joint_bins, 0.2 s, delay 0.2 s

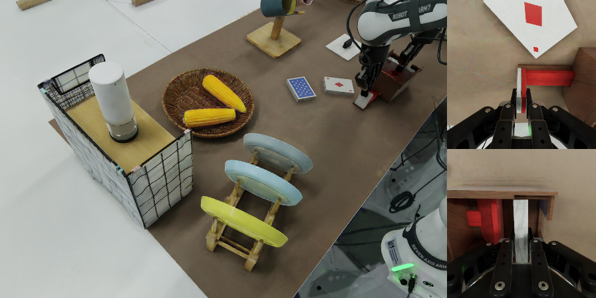R joints 13 -10 25 -144 9 134 35, 345 -92 71, -2 2 -100, -7 -100 -2, 18. L joints -31 3 -4 -127 -11 115 -23, 373 102 66, -30 1 -95, -6 -100 1, 14. Camera 246 960 732, 35 -45 -82, -72 -69 7

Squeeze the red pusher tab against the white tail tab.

128 129 128 129 128 126 128 0 128 128 128 128 128 128 128 0
